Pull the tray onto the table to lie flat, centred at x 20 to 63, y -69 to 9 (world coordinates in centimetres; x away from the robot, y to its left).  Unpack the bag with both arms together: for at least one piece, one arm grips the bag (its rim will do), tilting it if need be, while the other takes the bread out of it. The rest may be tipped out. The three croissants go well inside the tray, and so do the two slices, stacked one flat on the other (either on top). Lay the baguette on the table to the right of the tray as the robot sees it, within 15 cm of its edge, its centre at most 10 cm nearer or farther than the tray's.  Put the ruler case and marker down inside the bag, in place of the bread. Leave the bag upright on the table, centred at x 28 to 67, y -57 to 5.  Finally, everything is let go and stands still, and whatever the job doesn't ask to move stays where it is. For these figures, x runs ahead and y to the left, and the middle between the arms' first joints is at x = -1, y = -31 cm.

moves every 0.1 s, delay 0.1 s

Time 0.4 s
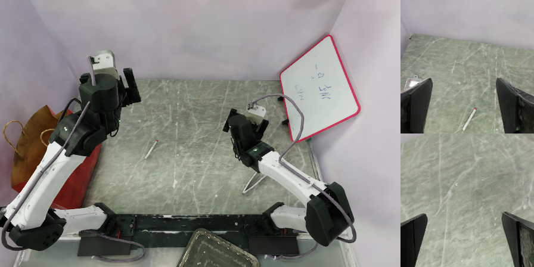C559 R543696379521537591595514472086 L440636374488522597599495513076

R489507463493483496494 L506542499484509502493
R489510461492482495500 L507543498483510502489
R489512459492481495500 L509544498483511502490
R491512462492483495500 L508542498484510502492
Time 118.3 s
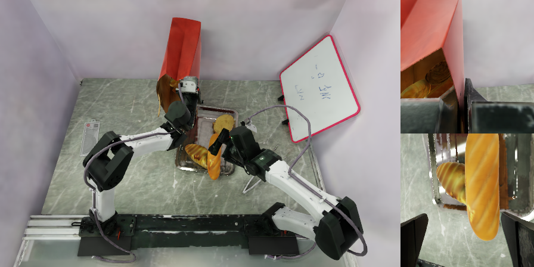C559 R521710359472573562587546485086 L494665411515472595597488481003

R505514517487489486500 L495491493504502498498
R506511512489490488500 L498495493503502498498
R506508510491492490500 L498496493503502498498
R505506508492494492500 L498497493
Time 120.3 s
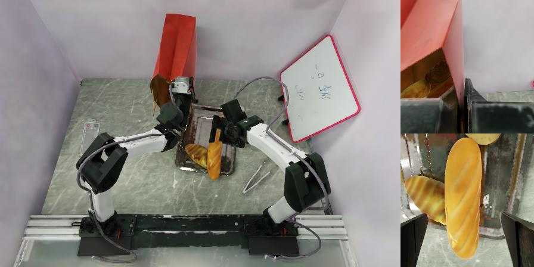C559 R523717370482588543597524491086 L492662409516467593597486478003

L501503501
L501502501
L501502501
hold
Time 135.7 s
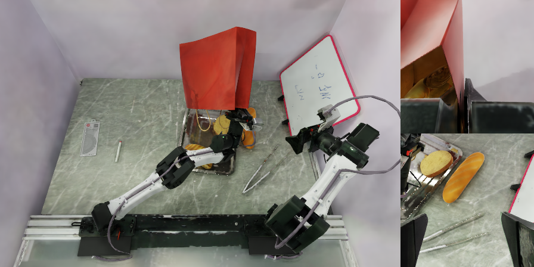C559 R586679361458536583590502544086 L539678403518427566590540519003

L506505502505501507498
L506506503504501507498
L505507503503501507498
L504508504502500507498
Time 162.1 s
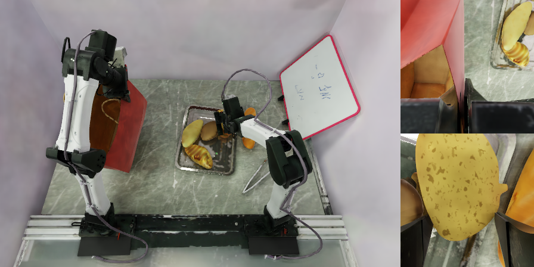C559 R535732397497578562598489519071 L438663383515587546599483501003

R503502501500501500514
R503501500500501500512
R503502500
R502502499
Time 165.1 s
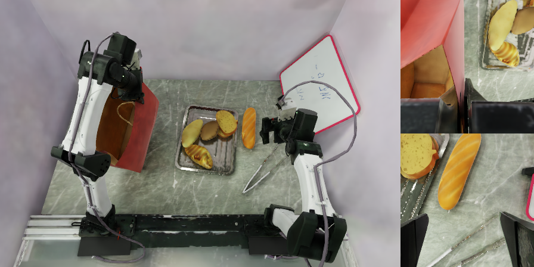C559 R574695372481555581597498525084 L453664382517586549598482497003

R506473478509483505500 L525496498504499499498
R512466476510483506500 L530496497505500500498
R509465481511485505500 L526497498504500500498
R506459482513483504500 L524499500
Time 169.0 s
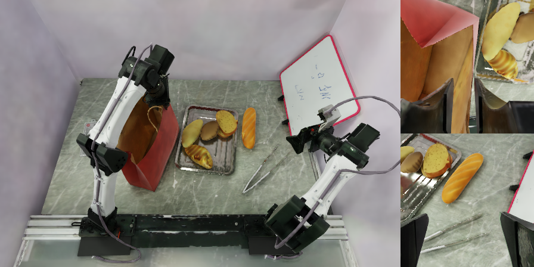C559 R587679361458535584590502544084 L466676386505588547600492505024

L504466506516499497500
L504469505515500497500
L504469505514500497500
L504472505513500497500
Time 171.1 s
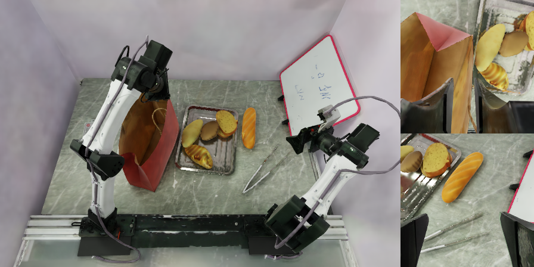C559 R587679361458536584590502544084 L467667388506581559599489504024

L499498497
L500497498
L500497499
L500497499
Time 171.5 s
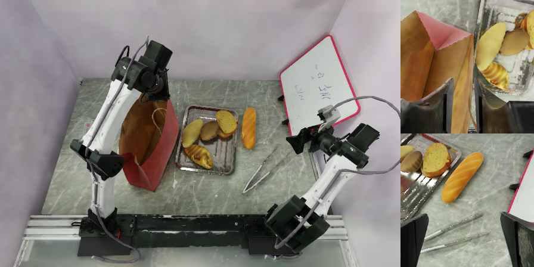C559 R587679361458536584590502544084 L467667388506581558599489504024

L500497499
L499497500
L499497500
L499497500
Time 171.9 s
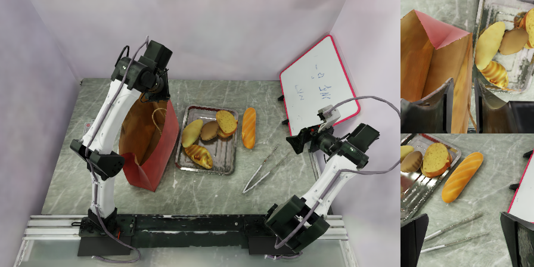C559 R587679361458536584590502544084 L467667388507581558599488504024

L499498500
L499498500
L499498500
L492484509509501500514
L486470518517502499514
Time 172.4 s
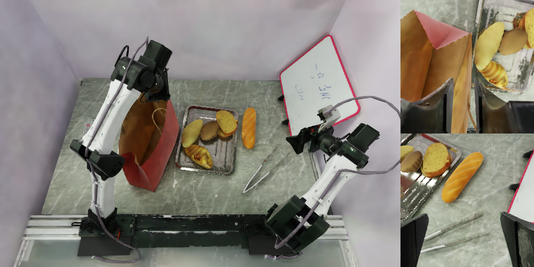C559 R587679361458536584590502544084 L467666388508580559599488502032

L474457529523505498512
L462448539526506498500
L458459539521506497500
L460477534513508498500
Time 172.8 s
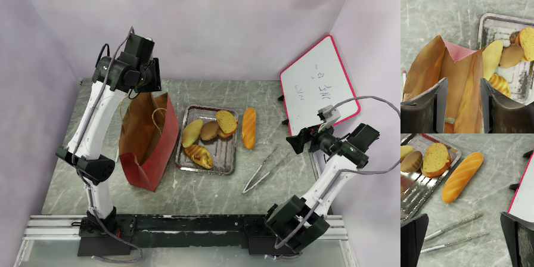C559 R587679361458536584590502544084 L455653395510567574599486499039

L465490527507509498500
L479498519503509498500
L479503513500509497500
L476507510498509496500
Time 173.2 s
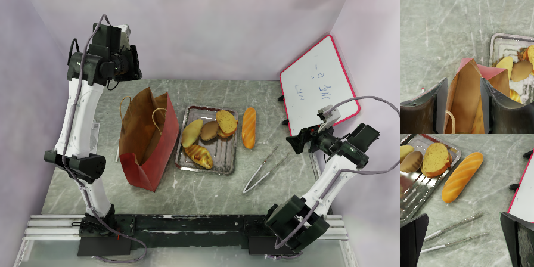C559 R587679361458536584590502544084 L442650401515564576598484494039

L469510509497509495500
L473510508497507496500
L476519502493508497500
L479527498490509497500
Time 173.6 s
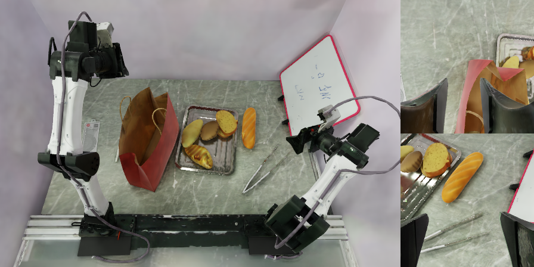C559 R587679361458536584590502544084 L431650402518563575598481492039

L476534495487509496500
L478533498488507497500
L482542494486506498500
L487549491485507498500
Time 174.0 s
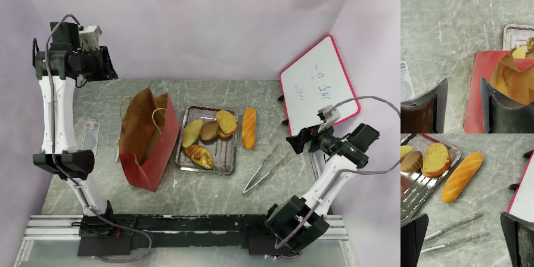C559 R587679361458536584590502544084 L422657400523570568597479490039

L487554486484507498500
L487537488490505499500
L487528486494503500500
L491527484495503501500
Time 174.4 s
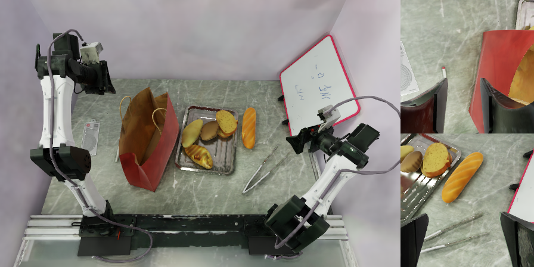C559 R587679361458536584590502544084 L416671395524579556597477491039

L490534481493503502500
L492529488495503501500
L490533490494502502500
L491537489493501504500
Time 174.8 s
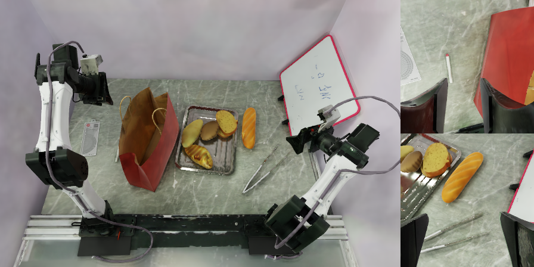C559 R587679361458536584590502544084 L414678390523583550597478491039

L491543484491500505500
L491534487493500505500
L492535488494499506500
L492537488493499507500
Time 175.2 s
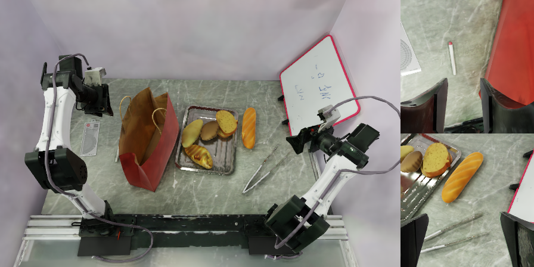C559 R587679361458536584590502544084 L413688384520589542598481492039

L493545483491498507500
L495537487493498506500
L496539488493498507500
L499540488493499507500
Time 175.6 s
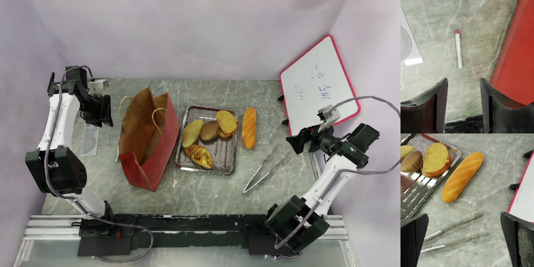C559 R587679361458536584590502544084 L410699379514593534599486495039

L501544486492499508500
L502538488493499506500
L502534490494498506500
L501529492496497506500
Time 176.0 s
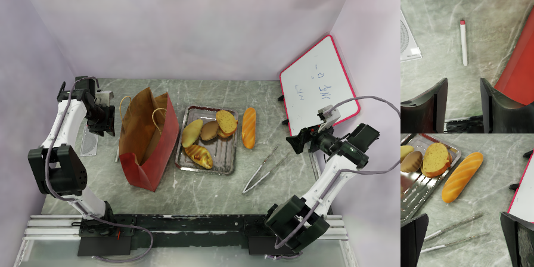C559 R587679361458536584590502544084 L410710375509596527600492495039

L503528491495497505500
L504526491495497504500
L503522492496497504500
L503520493496497503500
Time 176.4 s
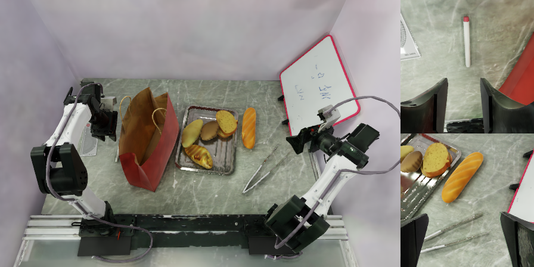C559 R587679361458536584590502544084 L410716373503597524600497497039

L503519492496498503500
L503518492496498502500
L503519491496498502500
L504520491495498502500
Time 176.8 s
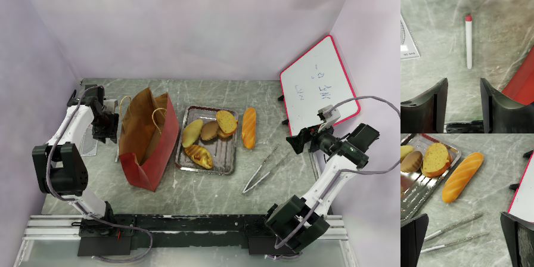C559 R587679361458536584590502544084 L410718372501597523600499497039

L504517492496498502500
L504514494497498501500
L504513494497498500500
L503512494497498500500
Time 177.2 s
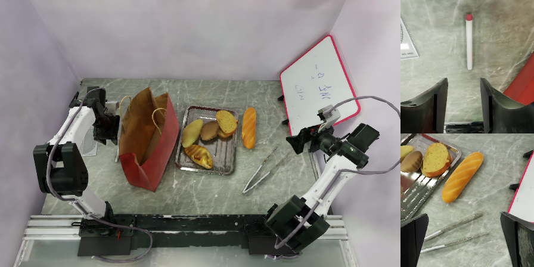C559 R587679361458536584590502544084 L410720372500597523600501498039

L503511493496499500500
L503511493496499500500
L503510493496499500500
L503508495
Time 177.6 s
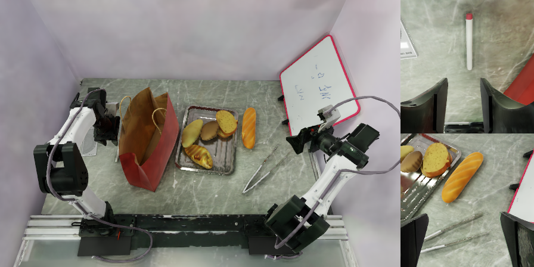C559 R587679361458536584590502544084 L411721370500598521600501498039

L502505498
L500503500
L500502500
hold
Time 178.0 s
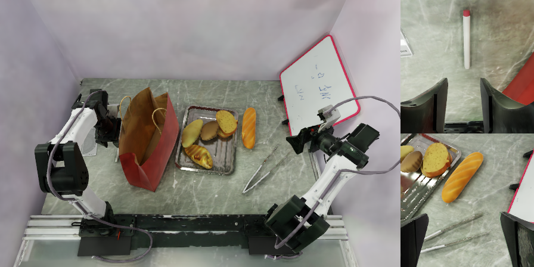C559 R587679361458536584590502544084 L411722370500598519600500499039

hold
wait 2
L500512500
L501524499
L501524498
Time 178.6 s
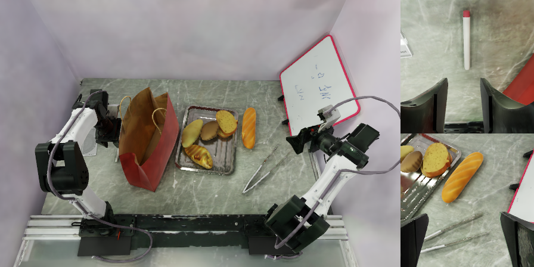C559 R587679361458536584590502544084 L411724369500598519600500499039

L501526499500501500496
L501521503
L501520504503501500500
L500515503
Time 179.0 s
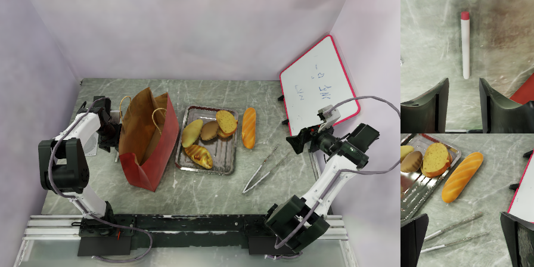C559 R587679361458536584590502544084 L412732368500598518600500499036

L500512504
L500510504
L500511503
L500509501
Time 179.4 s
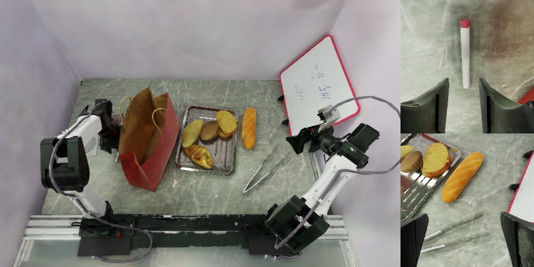C559 R587679361458536584590502544084 L412736369500598519600500499036

L500509501
L500508501
L500510500
L500510499
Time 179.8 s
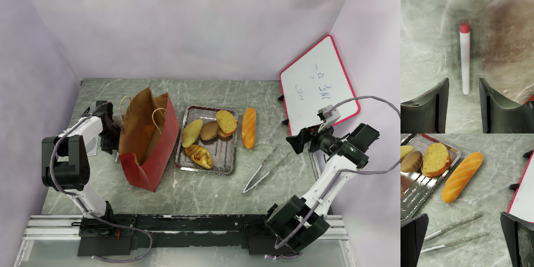C559 R587679361458536584590502544084 L412738369500598519600500499036

L500507500
L500504500
L499502501
hold
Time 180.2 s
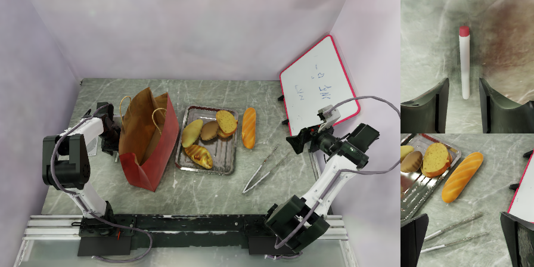C559 R587679361458536584590502544084 L412739369500598520600500499036

L500501499500501500494
L500501499500501500494
L500501498500501500489
L500501499500501501489
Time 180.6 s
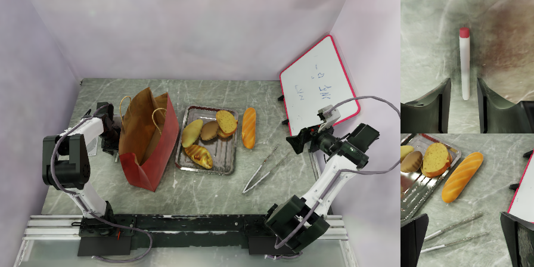C559 R587679361458536584590502544084 L412740369500598519600500499026

L499500499500501501489
L499499501500501500489
L500499501500501500489
L500499501500500500491
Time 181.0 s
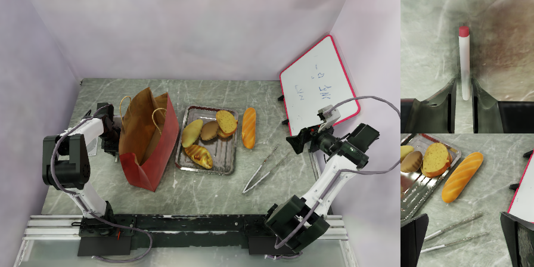C559 R587679361458536584590502544084 L412740369500598519600500498011

L500499500500500500493
L500499500500500500494
L500499501500500500495
L500499500500500500495
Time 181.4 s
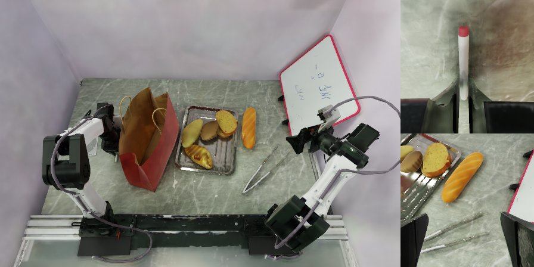C559 R587679361458536584590502544084 L412740369500598519600500498009

L500499500500500500504
hold
hold
hold
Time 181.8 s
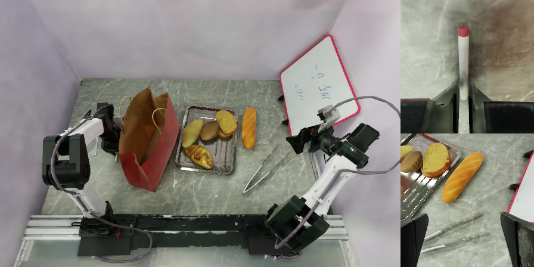C559 R587679361458536584590502544084 L412740369500598519600500498009

L500499500500500500514
L500499501500500500509
L500499500500500500507
hold
